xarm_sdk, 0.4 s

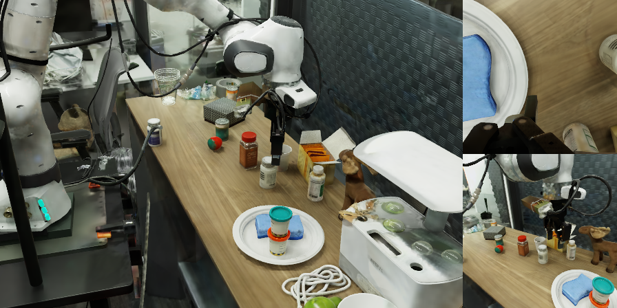R 599 -112 142, 0 2 -100, 34 94 2, 65. Camera 229 -1097 745, 22 84 -50, 97 -24 1
arm.set_servo_cartesian([598.8, -111.6, 141.6, 178.7, -0.5, 159.9])
arm.set_gripper_position(663)

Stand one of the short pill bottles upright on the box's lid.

arm.set_servo_cartesian([602.0, -59.1, 129.4, 180.0, -0.1, 159.0])
arm.set_gripper_position(664)
